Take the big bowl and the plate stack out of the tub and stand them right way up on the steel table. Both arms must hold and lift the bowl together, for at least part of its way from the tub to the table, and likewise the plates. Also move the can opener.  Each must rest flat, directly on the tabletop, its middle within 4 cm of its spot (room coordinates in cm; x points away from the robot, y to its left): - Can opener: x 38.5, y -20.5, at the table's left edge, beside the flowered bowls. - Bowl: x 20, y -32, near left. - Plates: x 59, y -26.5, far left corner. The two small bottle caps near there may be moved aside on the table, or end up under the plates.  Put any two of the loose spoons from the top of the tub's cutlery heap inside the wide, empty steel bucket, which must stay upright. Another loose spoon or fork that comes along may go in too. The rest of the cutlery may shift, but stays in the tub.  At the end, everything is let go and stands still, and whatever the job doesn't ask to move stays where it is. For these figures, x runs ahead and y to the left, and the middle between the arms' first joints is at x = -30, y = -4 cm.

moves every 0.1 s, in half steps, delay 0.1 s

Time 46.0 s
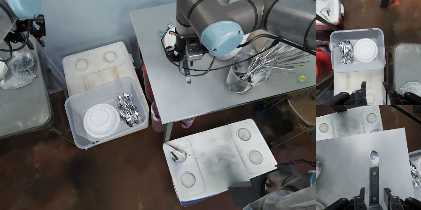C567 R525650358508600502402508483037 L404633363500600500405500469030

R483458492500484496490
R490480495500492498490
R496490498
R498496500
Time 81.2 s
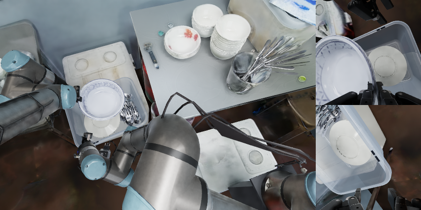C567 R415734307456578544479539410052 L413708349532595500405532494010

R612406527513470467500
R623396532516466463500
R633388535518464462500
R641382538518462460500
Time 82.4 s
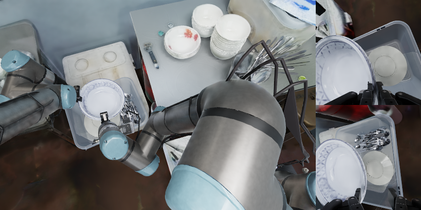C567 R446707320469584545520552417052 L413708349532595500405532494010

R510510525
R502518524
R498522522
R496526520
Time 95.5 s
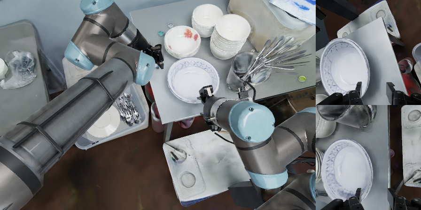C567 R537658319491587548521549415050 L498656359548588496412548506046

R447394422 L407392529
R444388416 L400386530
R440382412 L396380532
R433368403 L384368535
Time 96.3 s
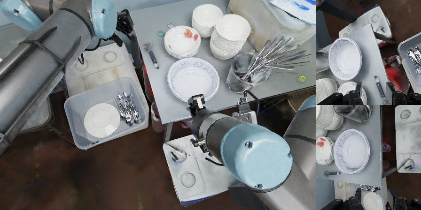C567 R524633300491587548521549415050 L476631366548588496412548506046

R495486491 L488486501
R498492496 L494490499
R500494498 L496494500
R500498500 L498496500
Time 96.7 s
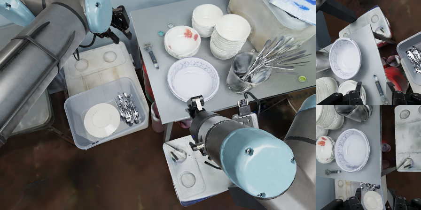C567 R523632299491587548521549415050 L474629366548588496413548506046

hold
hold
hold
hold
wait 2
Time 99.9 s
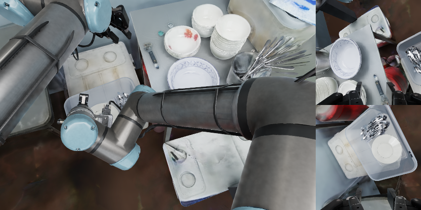C567 R427678321466581548482545412050 L474629366548588496413548506046

R375712461491510525500
R381740448489512527500
R410692455492508521500
R423700448492508521500
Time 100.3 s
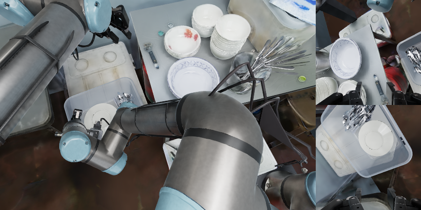C567 R413703317460579547474540412050 L474629366548588496413548506046

R435698443492508519500
R446704438492508519500
R456700435490508519500
R470680439492506517500
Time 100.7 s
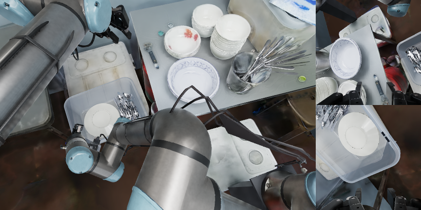C567 R406727310456577546468534412050 L474629366548588496413548506046

R481648448493504513500
R488608461495504512500
R493568473497502508500
R496538483
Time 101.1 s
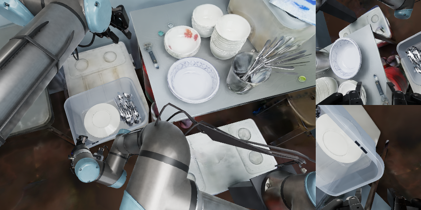C567 R404744305452576545465530411050 L474629366548588496413548506046

R495520489
R497508494
R496504496
R496500498
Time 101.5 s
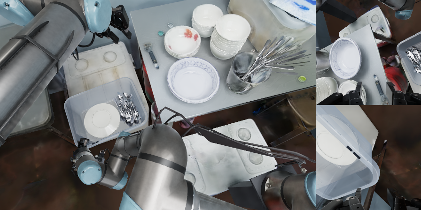C567 R404746304452575545464529411050 L474629366548588496413548506046

hold
hold
hold
hold
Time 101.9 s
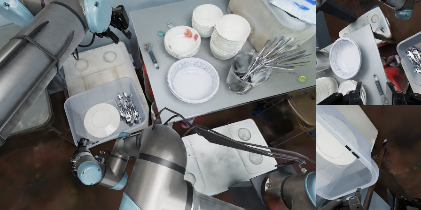C567 R403746304451575544464529411050 L474629366548588496413548506046

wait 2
L495520508500496504500
L481576528495490512500
L458664556487480527500
L430768579478468542500
L437736570480472538500
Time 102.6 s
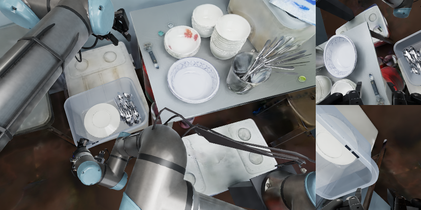C567 R403746304451575544464529411050 L471641371542591496409542500046

L408810575477462550500
L426738553484472539500
L396812552481464550500
L416742536486472539500
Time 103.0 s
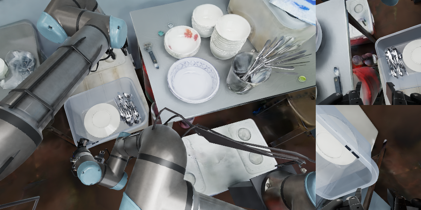C567 R403746303451575544464529411050 L462674379525596493404524484046

L383820528483464553500
L406748517488472541500
L373816503486466555500
L400744496490474543500
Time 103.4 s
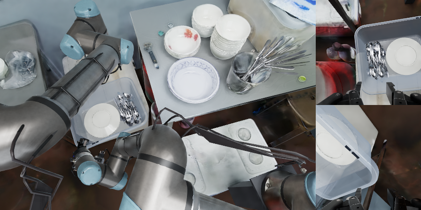C567 R403746303451575544464529411050 L450708383508599489405504470046

L369798479489468553500
L398726478492476541500
L375764461493472550500
L405698466494480538500
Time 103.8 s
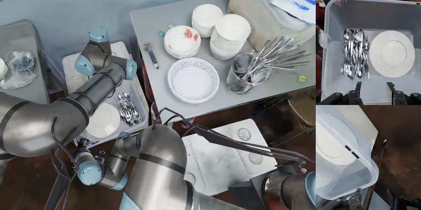C567 R403746303451575544464529411050 L436739381489598484410484460046

L390720453496478542500
L391710445496480540500
L405680448496484536500
L430630459497488526500
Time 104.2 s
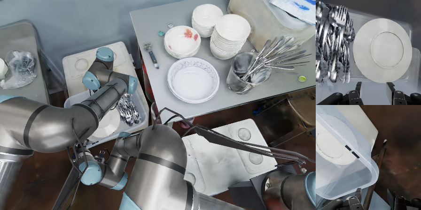C567 R403746304451575544464529411050 L423765375474595481418468453046

L456580474498494516500
L476544483499496508500
L487522491
L492512495
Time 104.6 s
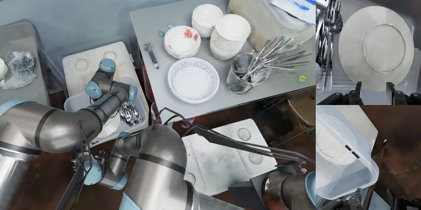C567 R403746304451575544464529411050 L418774372469593480421463451046

L496508498
L496504498
hold
hold
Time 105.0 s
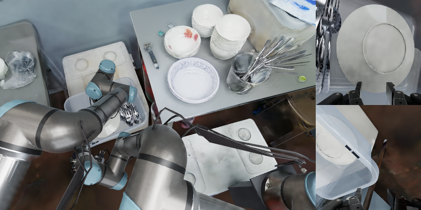C567 R403746304451575545464529411050 L418775372469593479422462450046

hold
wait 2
R500512504 L502508500500500500540
R497520508 L502516502500500500540
R497530510 L502522502500500500540
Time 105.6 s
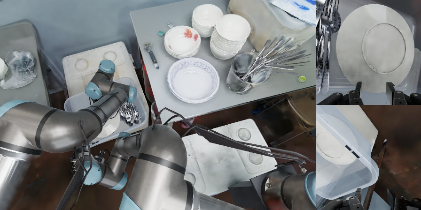C567 R403746304451575545464529411050 L418775372469593479422462450046

R497538512 L504526504500500500540
R497538512 L504526504500500500530
R497536510 L504526504500500500515
R499534510 L502524504
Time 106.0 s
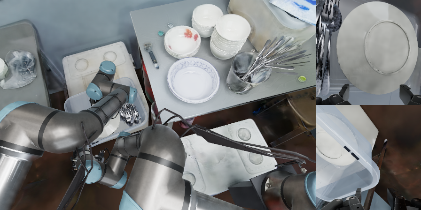C567 R402750305451575545464529411050 L418778373469593480422463450085

R499532508 L502522502
R499528508 L502518502
R499526506 L502518502
R501526506 L502516500
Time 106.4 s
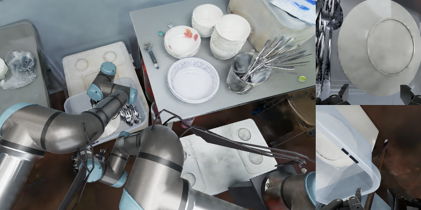C567 R402752306451575545464529411050 L418781373469593480422463450088

R502524504 L502516500
R502524504 L502514500
R502522504 L502514500
R502520504 L502512500
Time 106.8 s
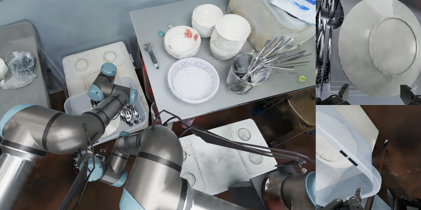C567 R401754307451575545464529411050 L418782373469593480422463450088

R502518504 L502512500
R502518502 L502510500
R502516502 L502510500
R502516502 L502508500
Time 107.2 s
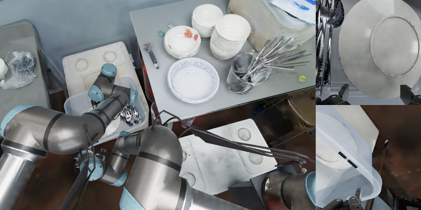C567 R401756308451575545464529411050 L418784373469593480422463450088

R502516502 L502508500
R502516502 L500508500
R502516502 L500508500
R502516502 L500508498
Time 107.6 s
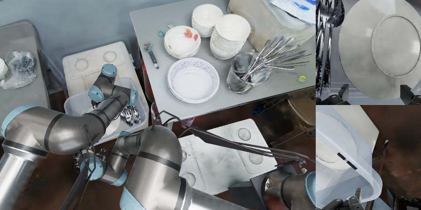C567 R401757308451575545464529411050 L418785373469593480422463450088

R502514502 L502508498
R502514502 L502508500
R502514500 L502508500
R502514500 L502508500
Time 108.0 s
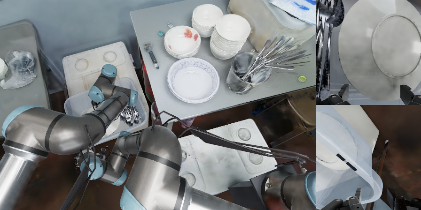C567 R401758309451575545464529411050 L418785373469593479422462450088

R502514500 L502506500
R504512500 L502504500
R504510500
R504508498
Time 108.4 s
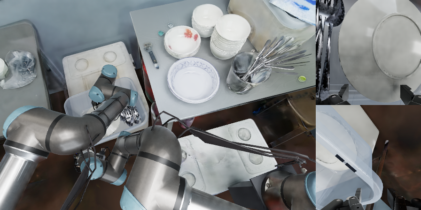C567 R401758309451575545464529411050 L418786373469593479422462450088

R504508498
R504508498
R502508498
R502506498
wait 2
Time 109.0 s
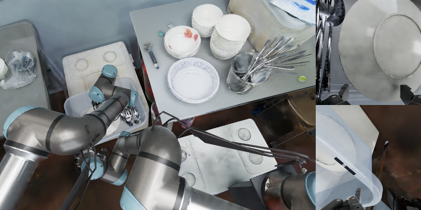C567 R401759309451575545464529411050 L418786373469593480422462450088

hold
hold
hold
R500498500500500500460 L499500492500494500500
R500498500500500500460 L497500486500488502500
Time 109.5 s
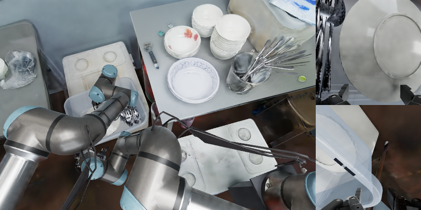C567 R401760309451575544464529411050 L418786373469593480422463450088

R500498500500500500460 L495500485500488502500
L496498481500480502500
R500498500500500500460 L496498480498476502500
R500498500500500500475 L496498480498474502500
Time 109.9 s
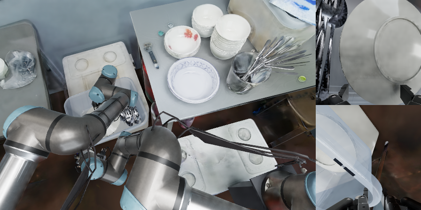C567 R401760309452575544464529411026 L418786371469593478425462445088

R500498500500500500475 L496498480498472502500
R500498500500500500475 L496498483498478500500
L498498484498478500500
L497498486498478500500
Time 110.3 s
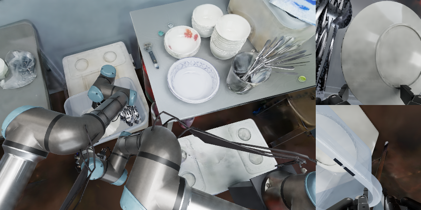C567 R401760308452575544464529411026 L418786369472592474432461438088

L497498486498478502500
L497498486500478502500
L499498488500478502500
L499498490500482500500
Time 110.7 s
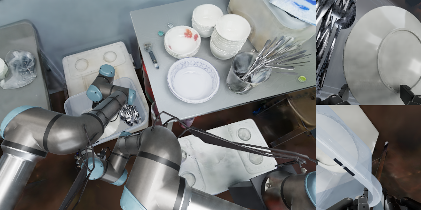C567 R401759308452575544464529411026 L418786367474592471438461432088

L499498490500484500500
L499498492498484500500
L499498492498484500500
L499498492498484502500
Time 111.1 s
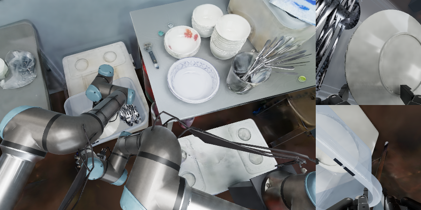C567 R401759308452575544464529411025 L418786366476592469443460428088

L499498492500484502500
L499500492500484502500
L499500492500484500500
L499500492500484500500
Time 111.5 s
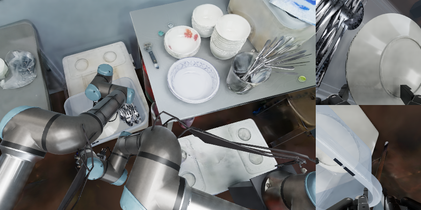C567 R401759308452575544464529411025 L419786365477592467448460425088

L499498490498484500500
L499498490498484502500
L499498490498484502500
L499498494500486502500
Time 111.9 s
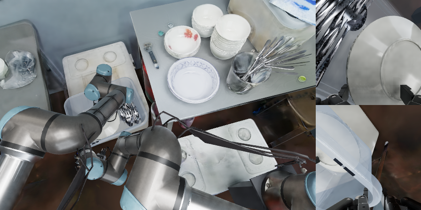C567 R401759309452575544464529411025 L419786364479591465453459422088

L498498496500490500500
L498500496500494500500
hold
L496500498
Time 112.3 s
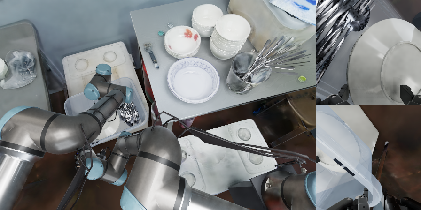C567 R401759309452575544464529411025 L419786364480591465456460420088

L496498498
L496498498
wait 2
L496498496
L495498491
L495494491
L495490491
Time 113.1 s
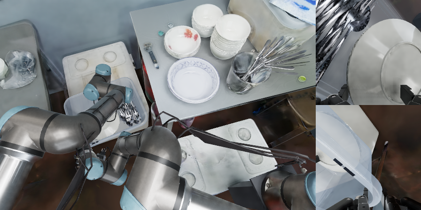C567 R401759308451575544464529411025 L419786363481592465456460420088

L495482491
R502502504 L495476491500500502500
R502502504 L493466489500500504500
R502502504 L493458487
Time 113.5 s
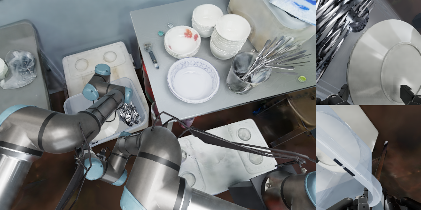C567 R401759308451575544464529411025 L419784363481592465456460419088

R502502504 L493448485499500506500
R504504504 L494442483501500506500
R504504504 L492440479501498506500
R504504504 L492438477501498506500
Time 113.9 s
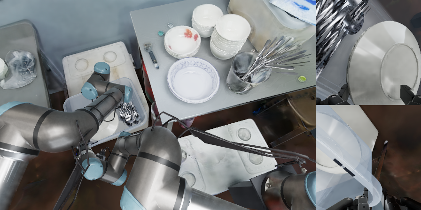C567 R401759308451575544464529411025 L419777362479592466458460419088

R506504505 L492438477501498506500
R506504505 L490438475499498506500
R506504505 L491440473499498506500
R506504505 L489440471499498506500
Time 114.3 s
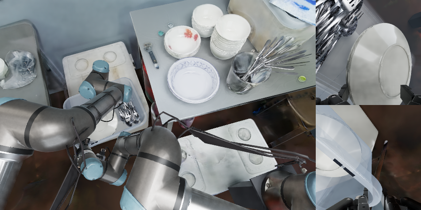C567 R401759308451575544465529411025 L418769360477591466459460418088

R506504505 L489442469501498506500
R506504505 L487442467501498506500
R505504507 L487446465504498504500
R505504507 L486448462506500503500
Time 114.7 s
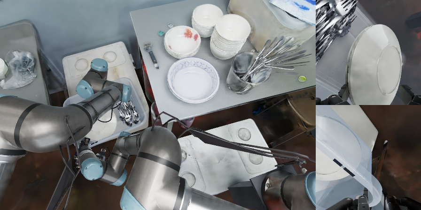C567 R400759308451575544465529411025 L417762357476591467461460417088

R505504507 L486450460506500503500
R505504507 L486452458508498501500
R505504507 L484456456508498501500
R505504507 L484458454510498501500
